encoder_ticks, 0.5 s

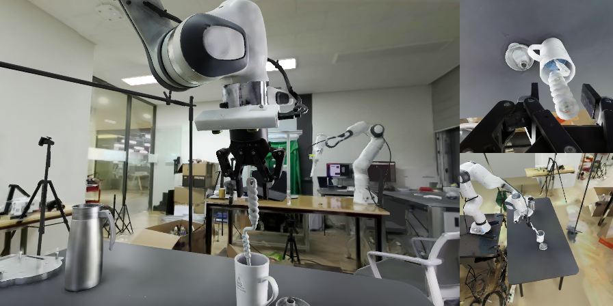R joints -7 -1 -11 -136 14 151 -32, 539 -168 298, 30 3 -95, -2 100 2, 52. Camera 92 -317 344, 91 41 8, 41 -91 1
1966,2039,1918,499,2212,3764,1680,52

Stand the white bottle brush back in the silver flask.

1972,2042,1917,507,2209,3760,1702,52
